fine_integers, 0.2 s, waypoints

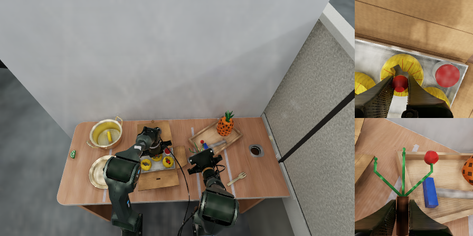R 280 -167 60, 77 9 -63, 32 -91 25, 14. L 309 55 41, 4 -3 -100, 37 -93 4, 17. Camera -122 -37 1001, 56 -2 -83, -3 -100 0
27983,-16713,5978,26903,6187,13029,1374,30873,5494,4057,30493,5834,570,1728

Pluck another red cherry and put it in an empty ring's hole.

27976,-16714,5953,26918,6185,13013,926,30880,5487,4058,30489,5836,574,1599
